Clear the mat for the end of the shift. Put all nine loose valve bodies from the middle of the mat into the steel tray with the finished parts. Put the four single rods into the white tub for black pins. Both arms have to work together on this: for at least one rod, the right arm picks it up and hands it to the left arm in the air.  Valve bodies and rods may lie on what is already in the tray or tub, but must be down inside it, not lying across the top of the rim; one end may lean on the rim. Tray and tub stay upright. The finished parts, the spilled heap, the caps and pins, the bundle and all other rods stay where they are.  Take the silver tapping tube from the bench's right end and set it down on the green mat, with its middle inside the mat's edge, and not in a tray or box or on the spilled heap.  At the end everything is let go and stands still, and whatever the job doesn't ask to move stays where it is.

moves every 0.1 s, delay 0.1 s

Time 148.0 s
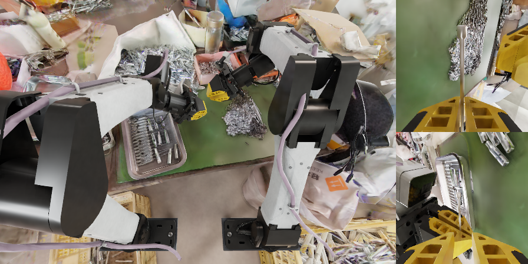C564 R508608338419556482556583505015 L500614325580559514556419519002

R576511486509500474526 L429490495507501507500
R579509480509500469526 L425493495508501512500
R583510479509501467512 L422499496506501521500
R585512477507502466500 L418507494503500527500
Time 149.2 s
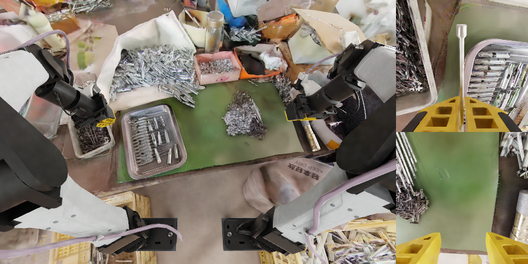C564 R581620323490599508599510506040 L423618318522597509586477545002

R550518476497499488500 L453526487491498520500
R536518480496498492500 L465534490494499513500
R520514487497498496500 L481536489494500507500
R512511491496498497500 L493537484493500502500
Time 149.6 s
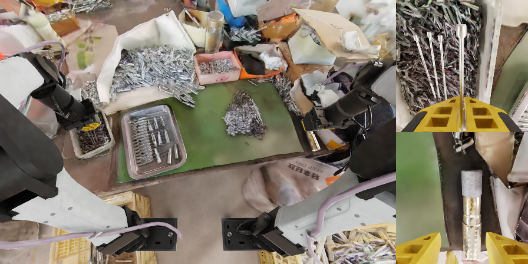C564 R595624317502599510600498505040 L409625317502600505587496549002

R508509493496499498500 L498526486494501501500
R508508494497500498500 L499515488496501500500
R507508494497501498500 L499509489497501500500
R507508494497501499500 L500508490
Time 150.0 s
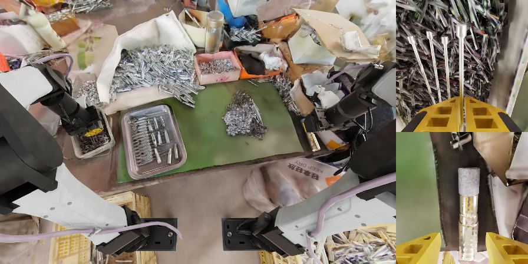C564 R596625316502600510600497506041 L408631316501600502587498549002

R506506495497501499500 L500508490
R504506496 L500508490
R502504498 L499505492
L499503495
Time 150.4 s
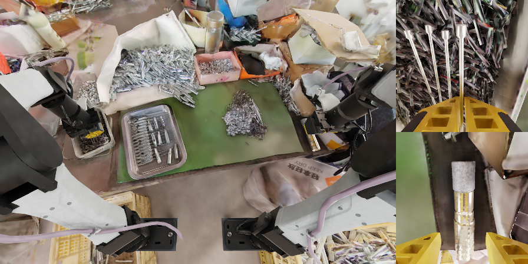C564 R597626315503600507600496506041 L408632314502600500587499549002

L499501498
hold
hold
hold
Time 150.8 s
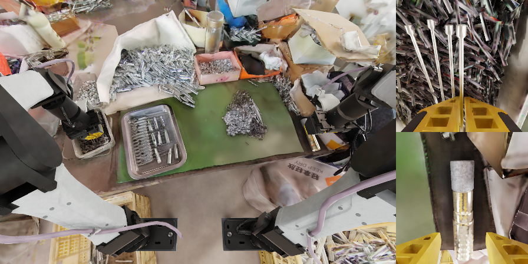C564 R597627315504600507600496506041 L408633314501600499587499549002

R500506499498500502500 L500500500500499500514
R500512497497501503500 L500500500500499500512
R499518496495501504500 L500491500500499500506
R499521495495501504500 L500483500
